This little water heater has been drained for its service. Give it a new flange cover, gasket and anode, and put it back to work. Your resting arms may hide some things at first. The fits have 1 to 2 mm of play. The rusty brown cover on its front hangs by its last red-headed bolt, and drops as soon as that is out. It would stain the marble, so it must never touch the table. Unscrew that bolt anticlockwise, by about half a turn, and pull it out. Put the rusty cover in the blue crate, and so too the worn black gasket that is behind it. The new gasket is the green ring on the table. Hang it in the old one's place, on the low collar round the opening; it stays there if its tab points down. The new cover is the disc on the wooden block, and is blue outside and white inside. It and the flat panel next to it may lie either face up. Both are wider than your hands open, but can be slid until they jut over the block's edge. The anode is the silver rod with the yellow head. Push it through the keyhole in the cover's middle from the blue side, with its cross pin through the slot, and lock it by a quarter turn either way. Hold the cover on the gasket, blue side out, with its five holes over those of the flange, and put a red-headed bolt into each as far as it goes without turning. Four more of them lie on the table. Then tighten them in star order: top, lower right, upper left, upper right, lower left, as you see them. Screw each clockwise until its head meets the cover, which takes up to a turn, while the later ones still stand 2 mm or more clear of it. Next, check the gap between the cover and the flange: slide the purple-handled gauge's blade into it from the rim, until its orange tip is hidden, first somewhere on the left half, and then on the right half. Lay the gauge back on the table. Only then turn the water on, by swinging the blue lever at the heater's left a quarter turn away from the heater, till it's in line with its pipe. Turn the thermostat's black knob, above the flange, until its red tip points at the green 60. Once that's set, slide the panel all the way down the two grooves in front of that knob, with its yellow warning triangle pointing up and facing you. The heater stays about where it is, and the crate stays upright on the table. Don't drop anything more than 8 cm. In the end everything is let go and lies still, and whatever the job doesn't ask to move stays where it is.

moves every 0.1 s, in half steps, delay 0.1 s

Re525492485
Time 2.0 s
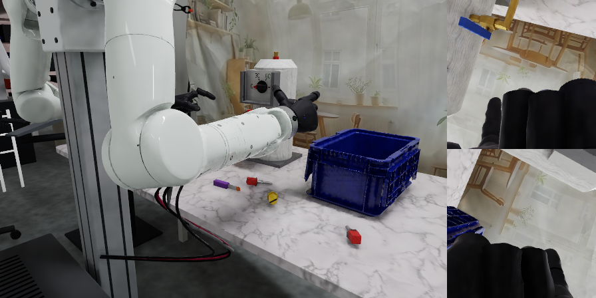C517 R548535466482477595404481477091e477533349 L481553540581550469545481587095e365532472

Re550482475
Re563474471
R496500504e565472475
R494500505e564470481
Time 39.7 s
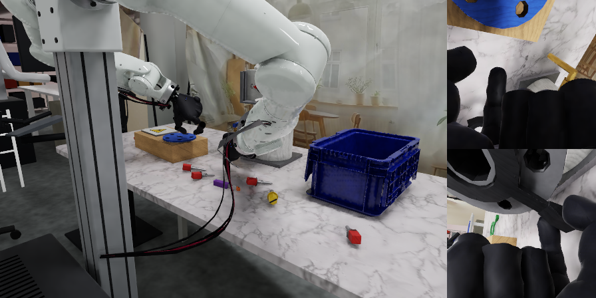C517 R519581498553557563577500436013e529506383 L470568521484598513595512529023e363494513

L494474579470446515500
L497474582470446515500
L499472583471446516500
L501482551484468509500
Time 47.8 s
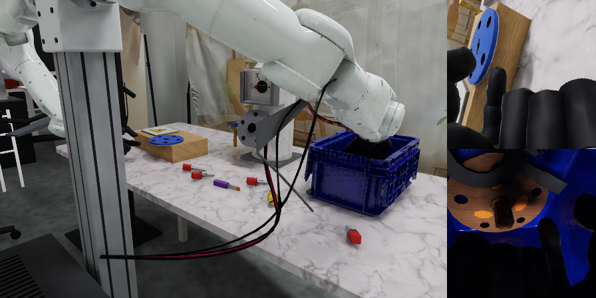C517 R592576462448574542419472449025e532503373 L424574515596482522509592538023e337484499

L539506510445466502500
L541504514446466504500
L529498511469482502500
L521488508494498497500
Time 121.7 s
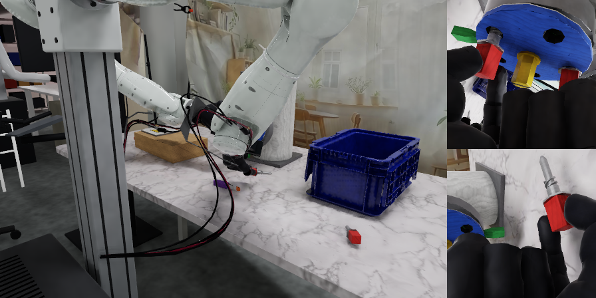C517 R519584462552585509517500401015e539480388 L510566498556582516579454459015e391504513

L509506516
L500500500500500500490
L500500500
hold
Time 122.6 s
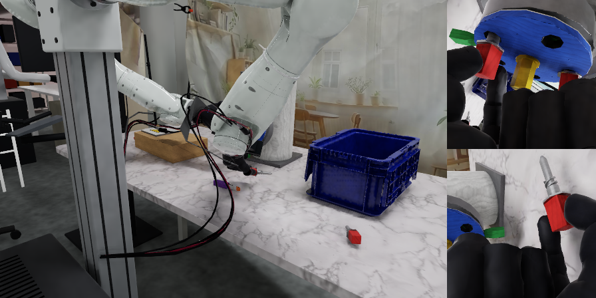C517 R519584462552585509517500401015e539480388 L511567499556582515579454459018e391504513

hold
hold
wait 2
L484490480
L466482461501502501500
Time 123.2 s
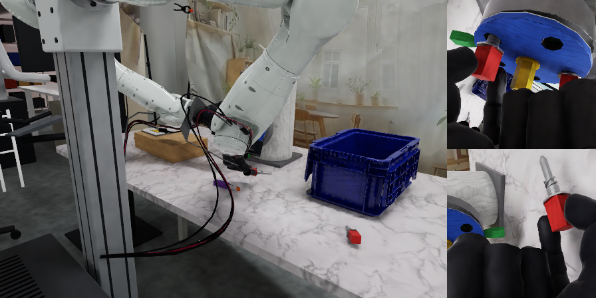C517 R519584462552585509517500401015e539480388 L511566498556582515579454459021e391504514

L453484470512514510500
L454492488522526518500
L457492515533534524500
L458496523540542528500
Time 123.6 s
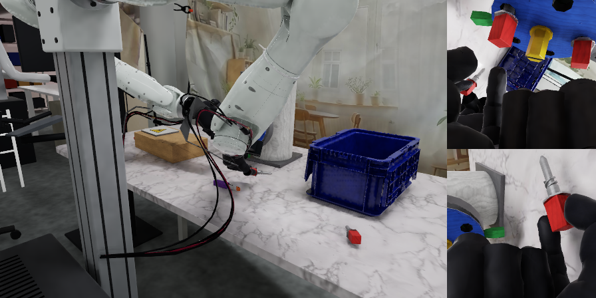C517 R519584462552585509517500401015e539479388 L502565493550585517576467444022e387498517

R493472525505476512490 L458496528544544533500
R488444549511454523490 L458496528544544533500
R502424564513448523490 L454494530546548534500
R501422565515448522490 L451494529547550536500
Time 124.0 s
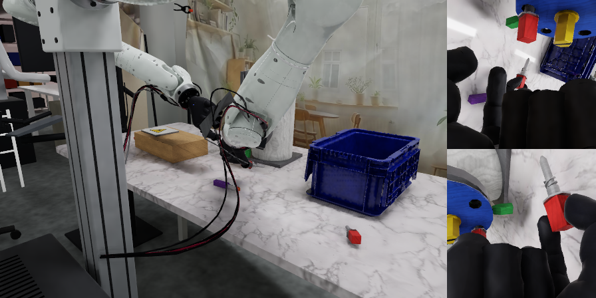C517 R515577467537590522538507408015e540474385 L492566497536588530557505418022e390486521

R499422566516448523490 L449494536544546535500e539448507
R502426567513448523490 L446494536541544538500e541452503
R507454543508470512490 L443496542538540538500
R512482522506492500490 L445494546537536537500
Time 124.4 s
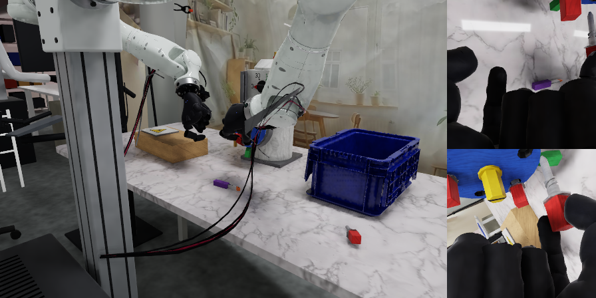C517 R513563479510591539566523428015e541470385 L481565504525585546521542412022e398476522

L436496554535532538500
L433494557534532539500
L426494567535532544500
L420494572538534547500
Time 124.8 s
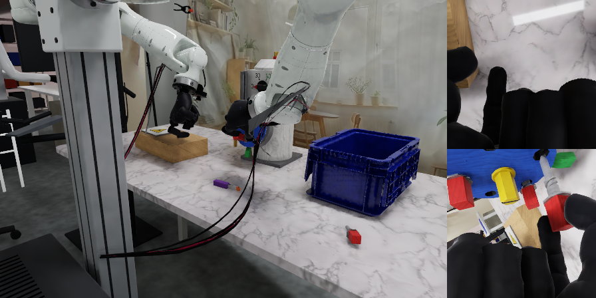C517 R514562480510591541567524430015e540470386 L467565515515577561485563424022e406466521

L415496573539534548500
L414496572539534548500
L413496571538534549500e572460463
L413496571538534549500e581468455
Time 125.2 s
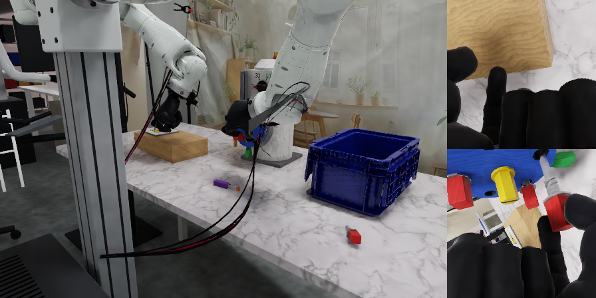C517 R514562480510591541567524430015e540470387 L450564529508563578447569450022e417459517

L411492578541536550500
L410492576539536551500
L408496569536534551500
L408498569538534549500e573546446
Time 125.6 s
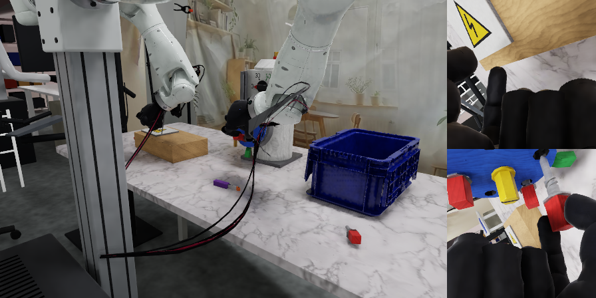C517 R514562480510591541567524430015e540470387 L434563544512542590418555485022e431459509

L406500569538534549500e573566440
L411494575541538552500
L410496573538536552500
L408500569538534552500
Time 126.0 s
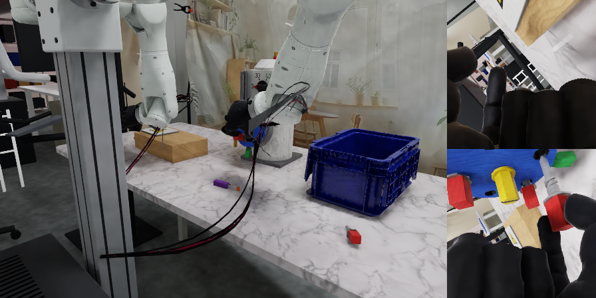C517 R514562480510591541567524430015e540470387 L416562558523522595405524518022e441473499

L413502568534534548500e494638456
L417506566528534548500e475642455
L443512565514536544500
L454522559502532537500
